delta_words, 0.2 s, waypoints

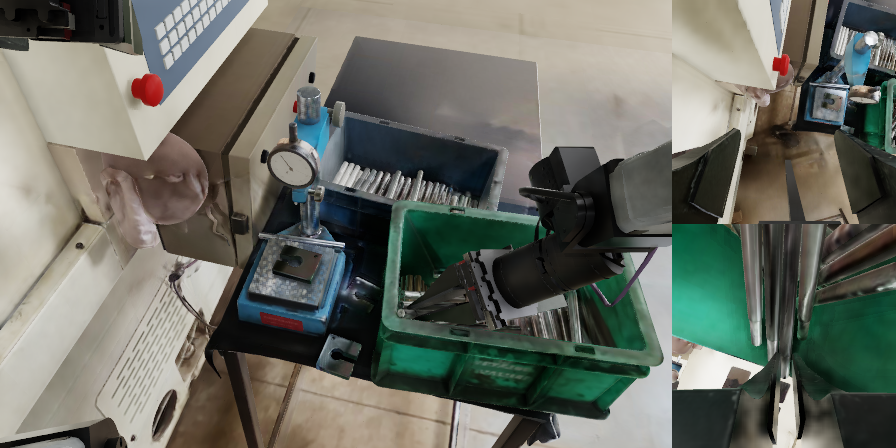R 114 479 322, -61 78 15, 26 38 -88, 10. L -192 190 369, 7 58 81, 100 -2 -7, 87. Camera 617, 2 73 68, 100 -3 0

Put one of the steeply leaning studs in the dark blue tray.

R up 23 near 2 tipnear 1 close 10 L right 0 tipaway 0
